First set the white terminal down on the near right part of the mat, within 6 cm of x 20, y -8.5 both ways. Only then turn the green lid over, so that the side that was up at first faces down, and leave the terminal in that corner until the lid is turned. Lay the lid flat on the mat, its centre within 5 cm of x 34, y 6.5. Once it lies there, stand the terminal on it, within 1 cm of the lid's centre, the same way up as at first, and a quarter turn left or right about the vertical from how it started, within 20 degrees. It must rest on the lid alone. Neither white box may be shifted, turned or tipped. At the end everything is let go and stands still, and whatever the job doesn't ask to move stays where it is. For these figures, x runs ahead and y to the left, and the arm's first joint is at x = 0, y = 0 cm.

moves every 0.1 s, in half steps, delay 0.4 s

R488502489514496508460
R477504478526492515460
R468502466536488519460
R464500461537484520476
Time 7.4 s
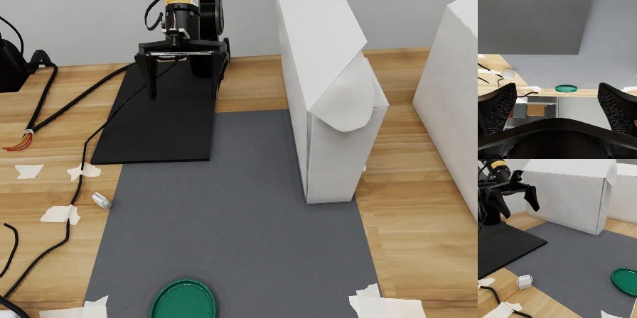C550 R467589358494569428600503494100

R461502459537480520489
R458504459537478520500
R457506458537474517500
R457506458538472516500
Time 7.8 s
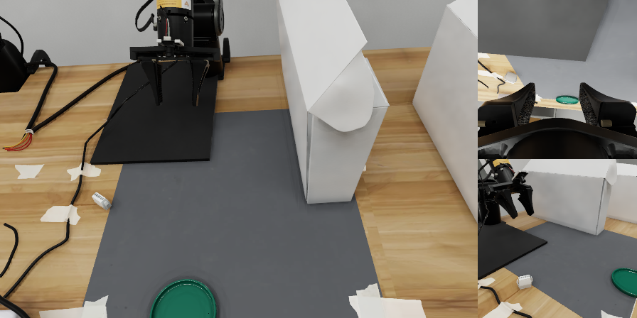C550 R465590355492577437600509499054

R455508457536468515500
R455508457535468513500
R452510457532464511500
R452512457531462508500
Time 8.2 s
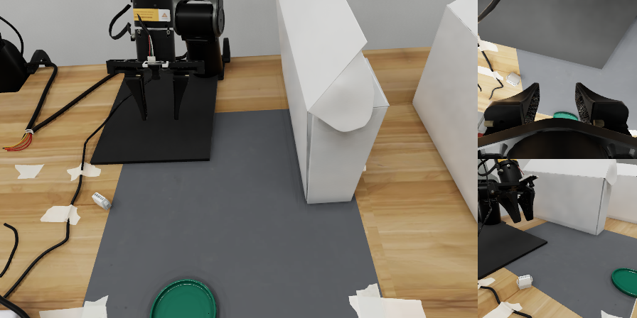C550 R458591347490590457597518515044

R451512456531460505500
R452514457529460504500
R452514457526458502500
R454516458526456499500
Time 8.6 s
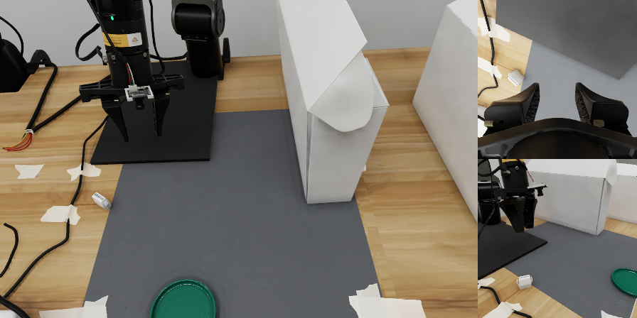C550 R451593339491596473591519537043

R455514459521458498500
R462514467520464497500
R470512473515470496500
R482506484510482497500
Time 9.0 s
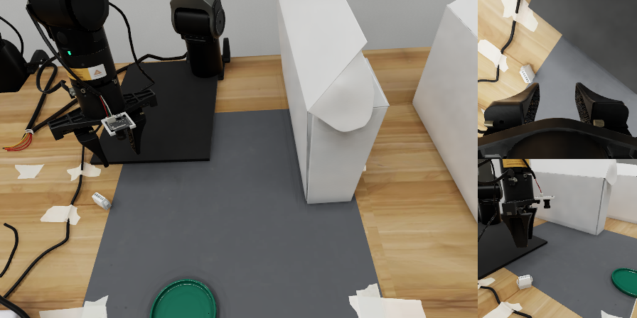C550 R443595331494599486580513559043

R484504488508484496500
R484504488507486498500
R484504488505486496500
R486504489505488496500
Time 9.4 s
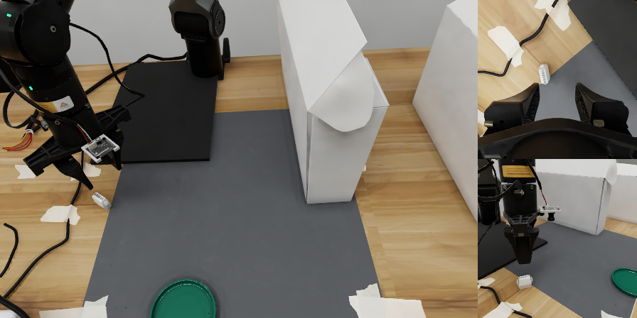C550 R437598325497600495566506575043

R486504489505488496500
R486504489505488496500
R487504490505488496500
R491502496504492498500
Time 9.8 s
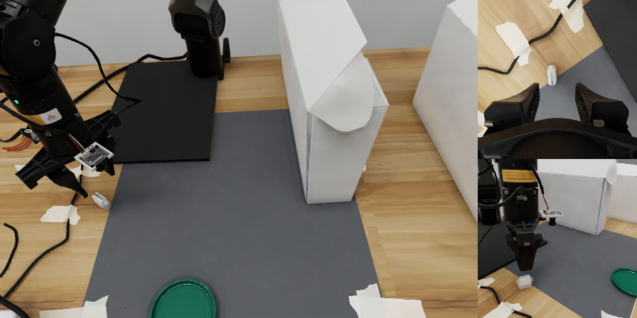C550 R435599322498600498560503580043

R496500499
hold
hold
hold
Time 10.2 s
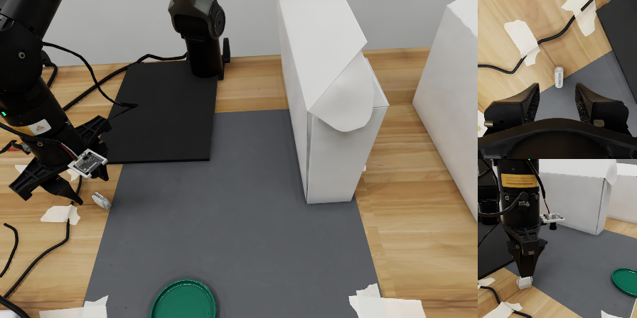C550 R433600320499600500555500584043

hold
hold
hold
hold
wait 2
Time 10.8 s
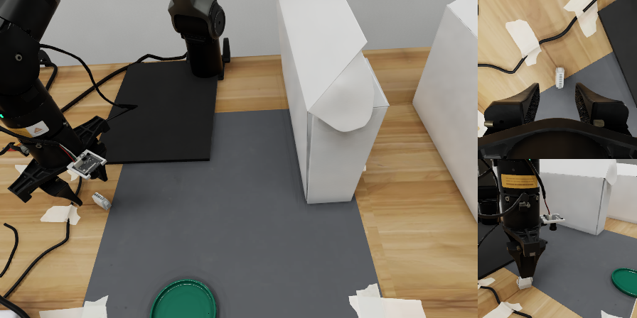C550 R433600320500600501554499584043

hold
R500520503
R502540504
R502556504
R502564504498500499500
R502546501
R500532500
R500526500
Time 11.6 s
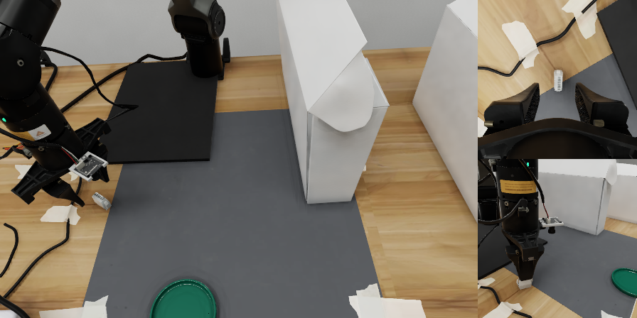C550 R433602321500600502554498584043

R500520500500500500495
R500514503500500500495
R500508503500500500492
R502506501500500500492
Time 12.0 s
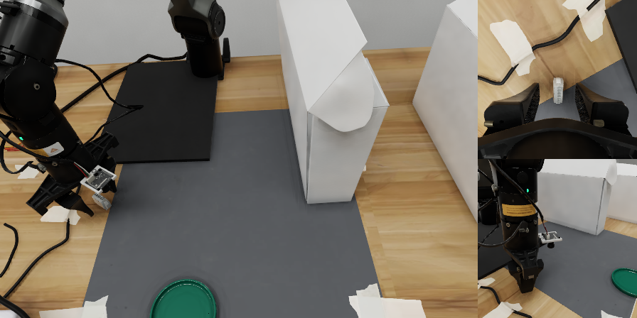C550 R433610321501600502554498584043

R502506501500500500492
R502506501500500500492
R502504501499500502492
R502504501500500500492
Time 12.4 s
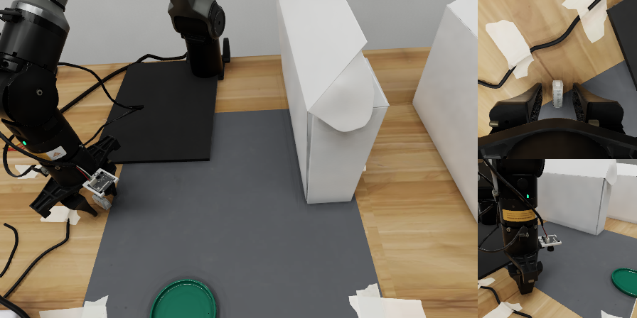C550 R433611321501600502554498584035

R500502500500500500492
R500500500500500500492
R500500500500500500492
R500500500500500500493
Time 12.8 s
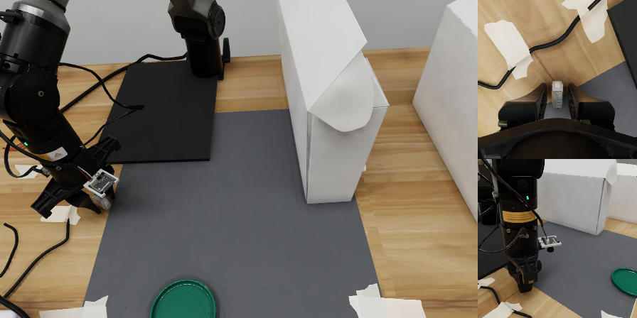C550 R433612321501600502554498584024

R500500500500500500495
R500500500500500500495
R500500500500500500495
R500500500500500500495
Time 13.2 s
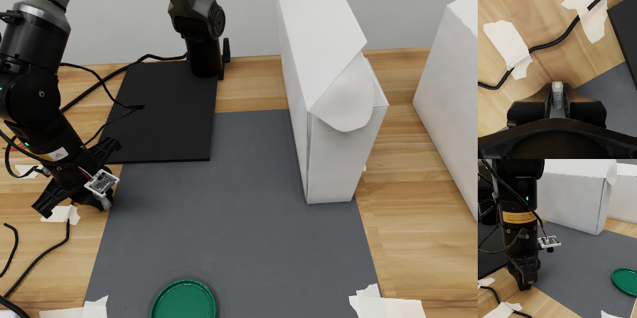C550 R433612321501600502554498584014

R500472500500500500506
R500444500
R500448500
R500458497
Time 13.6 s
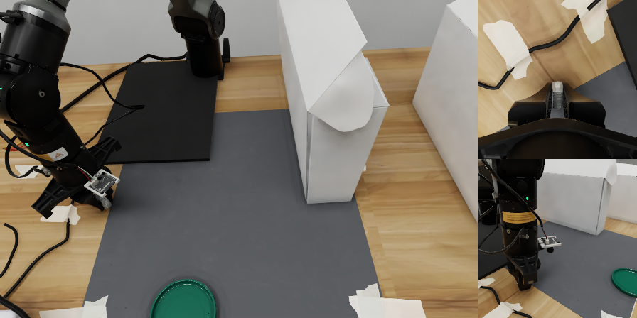C550 R433612321501600502554498584012

R500476497
R500482497
R498482496
R498482496
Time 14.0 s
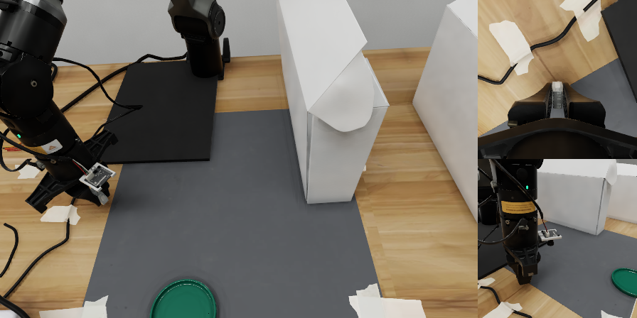C550 R433608322501600503554497584012

R500486497
R498492499
hold
hold
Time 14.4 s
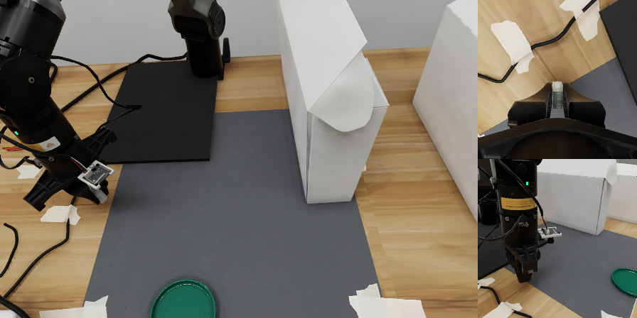C550 R433607322501600503553497584012

hold
R513494527
R528490553
R532494561
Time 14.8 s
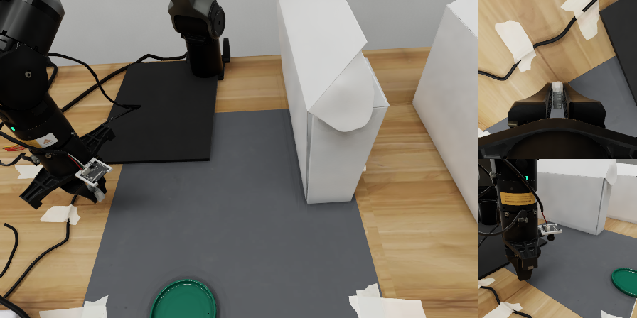C550 R433605321501600502553498584012

R536500566
R537504567
R535506563
R536512566
R538516570
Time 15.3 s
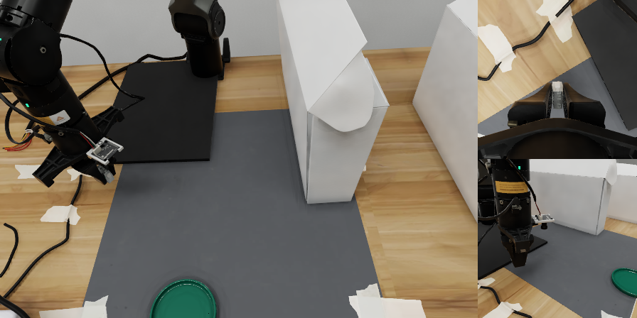C550 R436603328501600503553497584012

R537516565
R532524554
R527530545
R523530537
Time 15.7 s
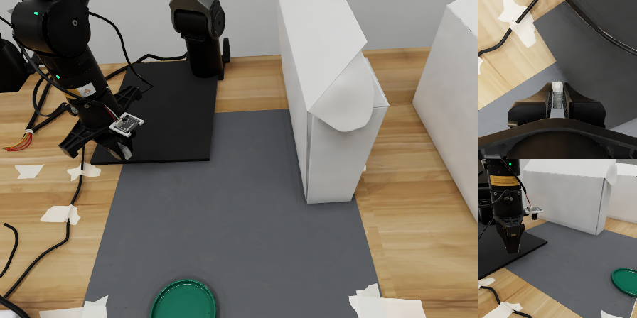C550 R442602341501600502554497584012

R519528531
R517524525
R511518516
R507518510
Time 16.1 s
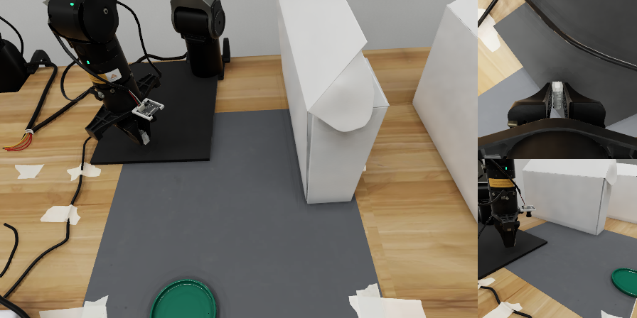C550 R447605350501600502554498584012

R507520508
R507524508
R508526509
R508526509
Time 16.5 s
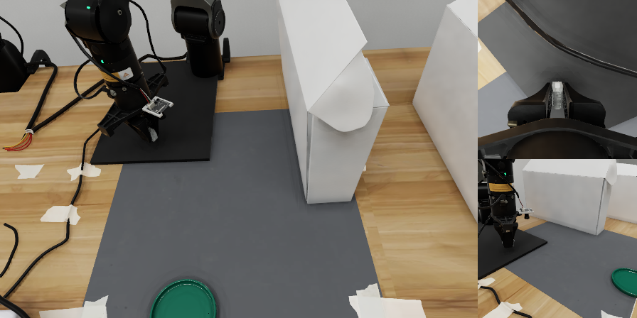C550 R449607354501600502554498584012

R508526509
R507522508
R507518508
R507516508
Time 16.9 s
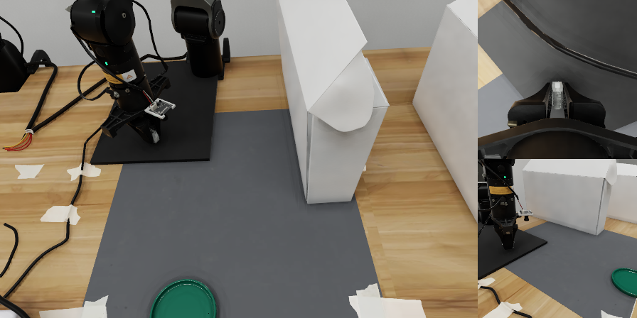C550 R449609355500600501553499584012

R507516508
R507516508
R507516508
R505512506
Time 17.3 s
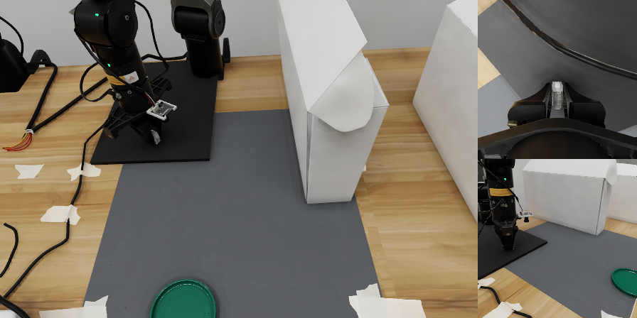C550 R449610355500600500553500585012

R502506504
hold
hold
hold
R500500500500500500530
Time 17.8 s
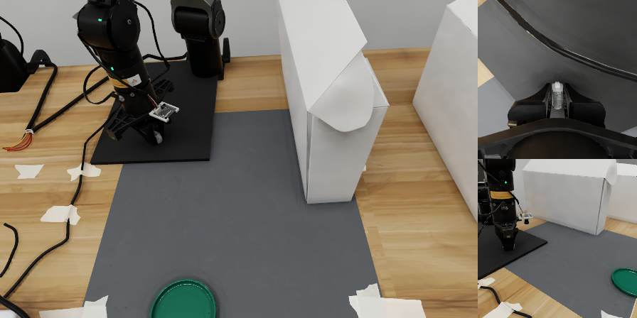C550 R450611356501600501554499584012

R500500500500500500530
R500500500500500500518
hold
hold
hold
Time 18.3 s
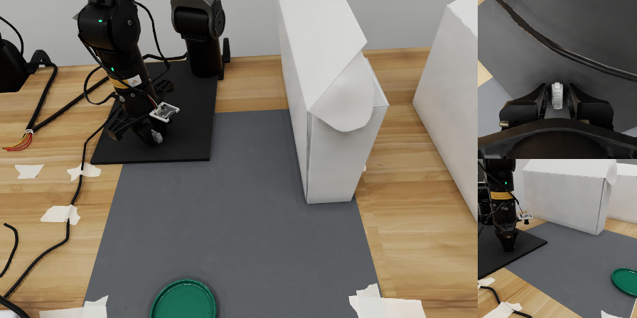C550 R450612356501600501554499584031

hold
R500470497
R502442494497502500500
R507438473485508504540
R511444451474514505540
R514460434465520504540
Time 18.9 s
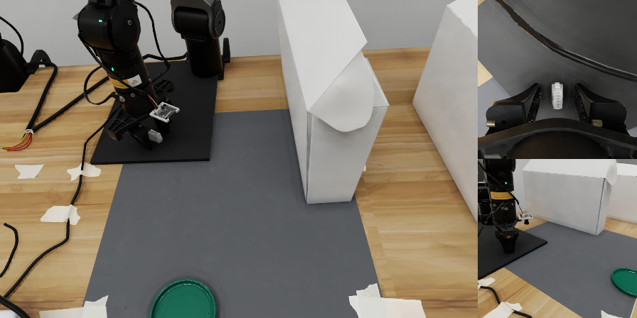C550 R450612356501600501554499584041

R515466419458524503525
R515468409454528501512
R518470409454528498500
R519472410456530495500
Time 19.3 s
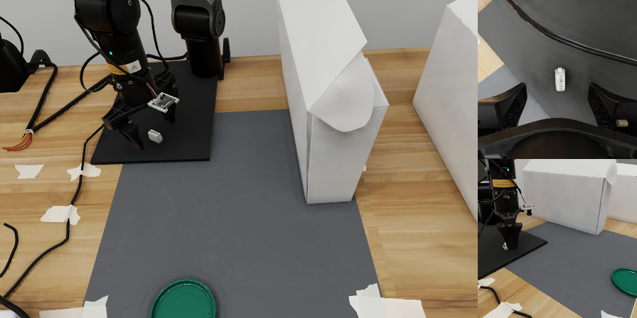C550 R452605353500600495558504582081

R521474411458530493500
R521478411460532490500
R521484411462532487500
R519486410463532483500
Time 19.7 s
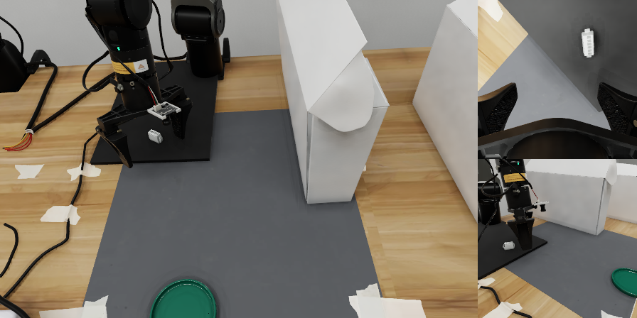C550 R455602339497596474569521569099

R519484407461530481500
R520484403461530481500
R521484401463532480500
R521484401464532478500
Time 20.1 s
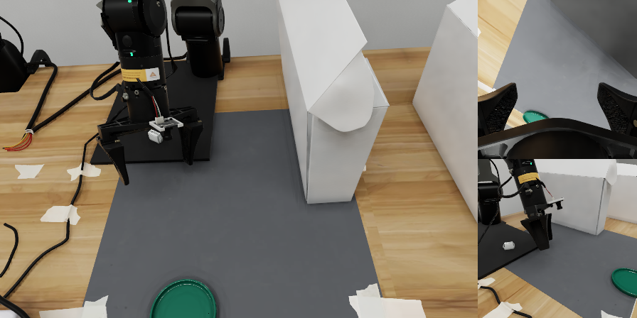C550 R459601326495589456581529551099

R521484401462530477500
R521486401463530475500
R520488403463530475500
R512486430473520483500
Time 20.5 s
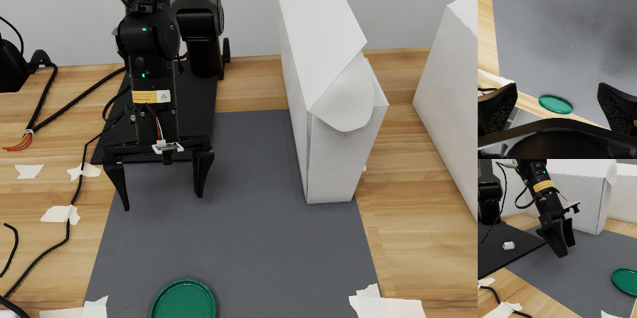C550 R462602313495581442591527531099

R510484436475516484500
R514486438475516484500
R512486437474514485500
R510482453479510492500
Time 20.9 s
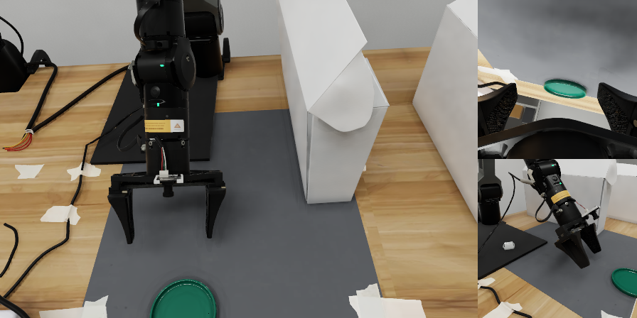C550 R466603299494571430598518511099

R508482459482508491500
R507482460483508493500
R507482460483506493500
R506482465485506494500
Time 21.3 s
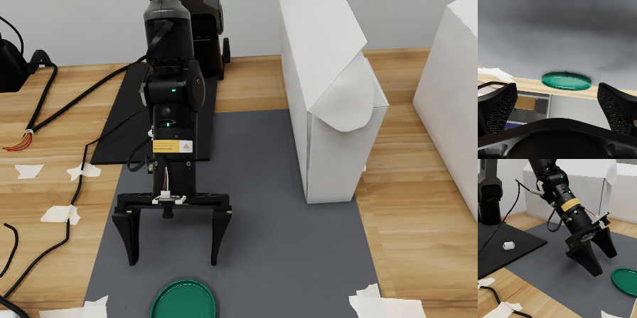C550 R468605292493565424599511500099

R505482466485506494500
R505482466485504494500
R504480468485506494500
R504480471486504495500
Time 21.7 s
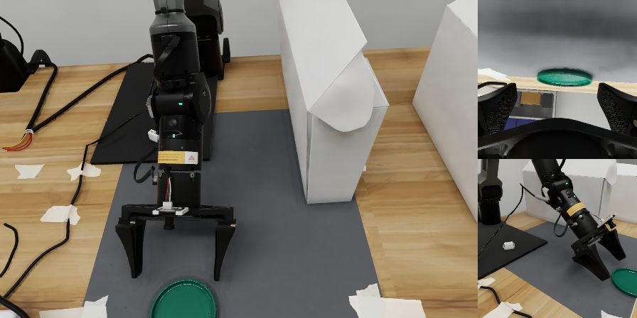C550 R469606288492561421600506495099

R505480476490502497500
R503478480491500498500
R502478484493500500500
R501478486493500500500
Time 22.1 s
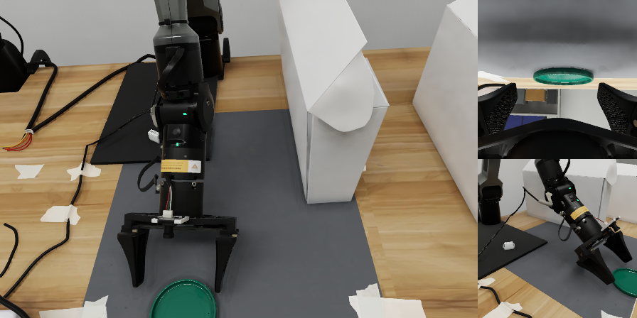C550 R469606285492558419600502491099

R501480486492500501500
R501480486492500501500
R501482488494500501500
R500488493
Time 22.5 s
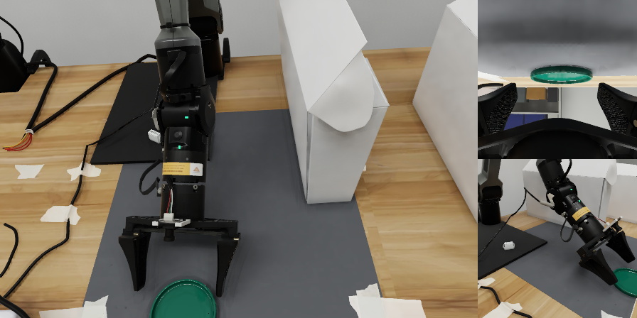C550 R470606284492557418600501491099

R500494497
hold
hold
R503510490
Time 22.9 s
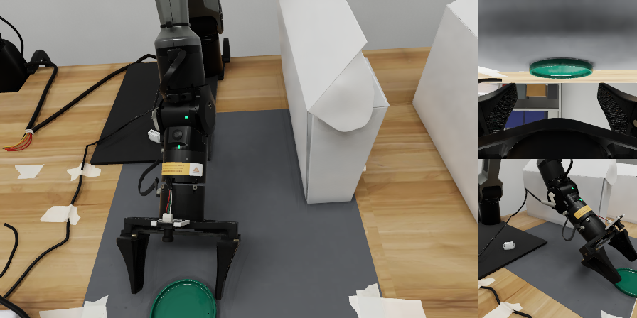C550 R470604282491555417600501490099

R505522476499498502500
R505536474
R504544478
R502538487
R502530494
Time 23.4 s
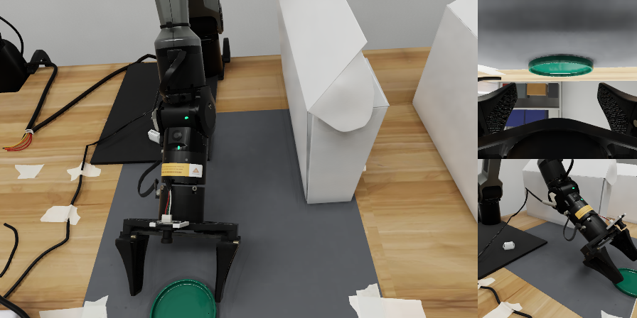C550 R470604281491554416600500490099

R502516497500498500495
R504508498498498499495
R504504498498498499495
R503504500500498500495
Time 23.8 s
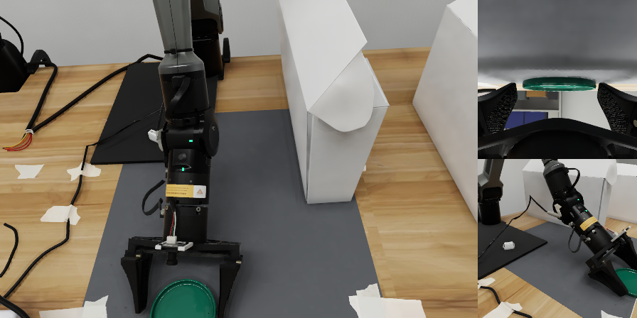C550 R470611278491555417599501490099

R502504501500498500495
R502504501500498500495
R502504501500498500495
R502504501500500500495
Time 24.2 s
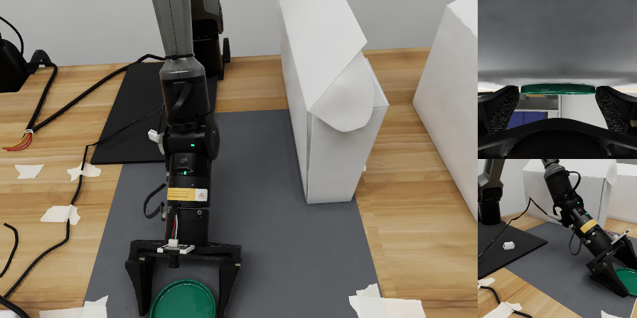C550 R471612277492554416600501490093

R500504500500500500495
R499502502502500501495
R499502502502500501495
R499502502502500501507
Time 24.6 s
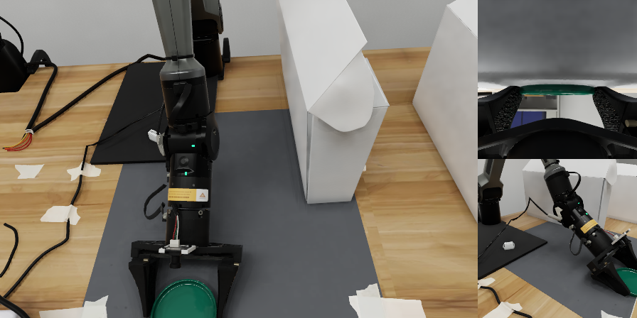C550 R471612277492554416600501492087

R499474502
R499442502
R500448503
R500460500
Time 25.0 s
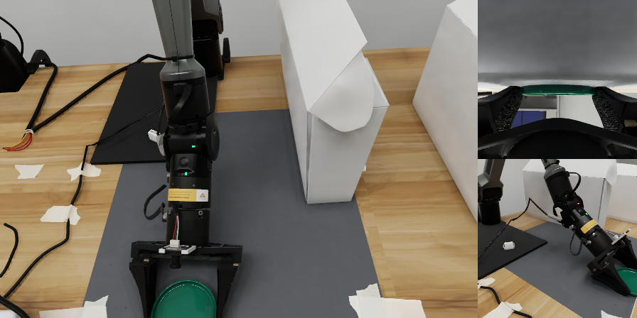C550 R471612277492554416600501492086

R500478497
R500484497
R500484497
R500484497
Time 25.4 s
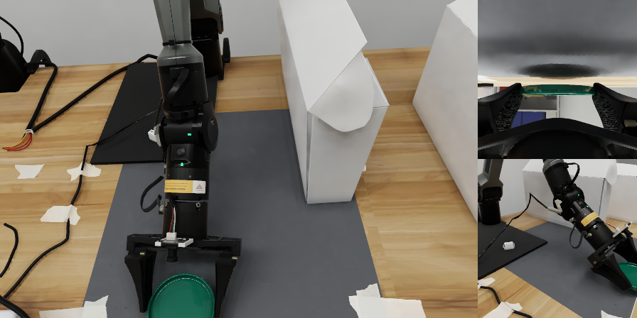C550 R471608278492555417600501492086

R501490498
R501494498
hold
hold
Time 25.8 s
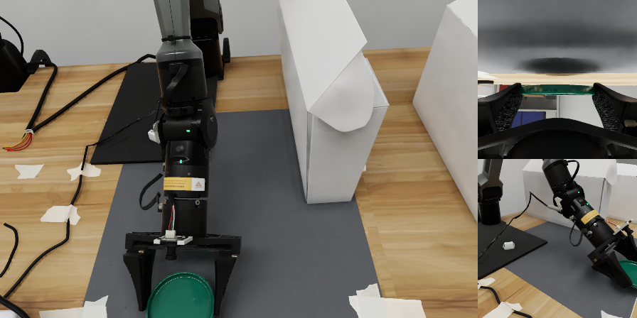C550 R471606278492555417600501492086

R506492512505508486509
R511482526510514473500
R514478535514520461500
R516482542518522456500
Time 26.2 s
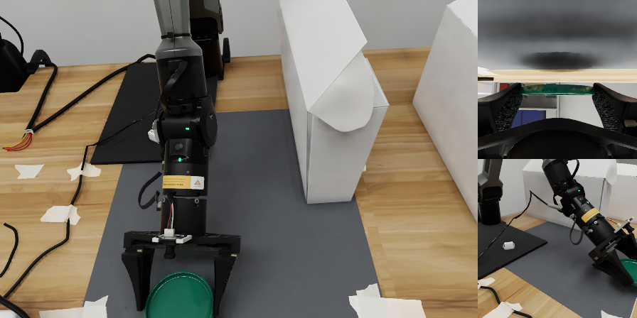C550 R471605278492554416600501492086

R517492545519522454500
R517496547521522455500
R515498546521522455500
R517498545521522455500
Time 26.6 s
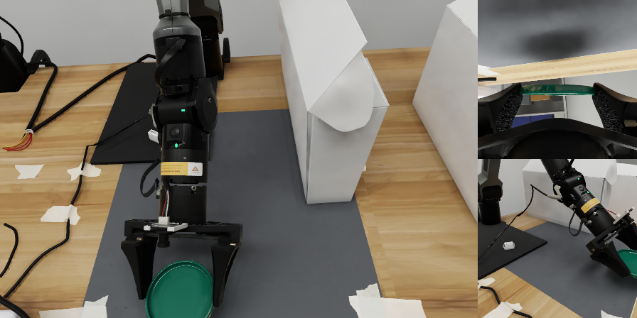C550 R472601279493557418599491486086

R517500545521522455500
R517500545521522455500
R514502545521522455500
R511504543522522457500
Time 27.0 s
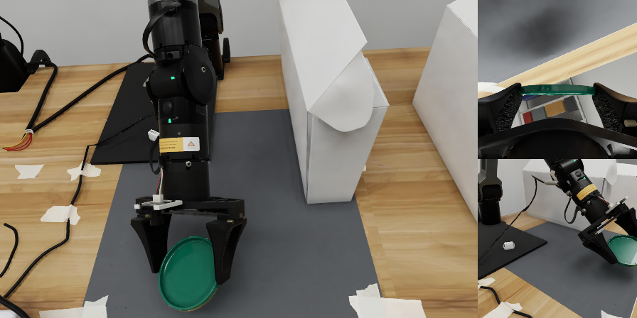C550 R476596286499566425590467471086

R511506543523522455500
R511508543523522455500
R511510543523522455500
R511512543525522456500
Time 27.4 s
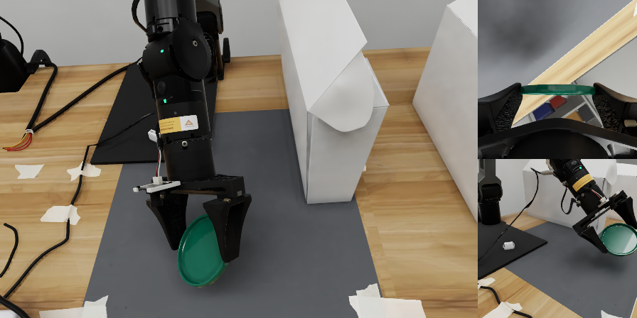C550 R479594291507570429578452460086

R512514544525520456500
R513514542526520455500
R513514542528520456500
R515516541528520456500
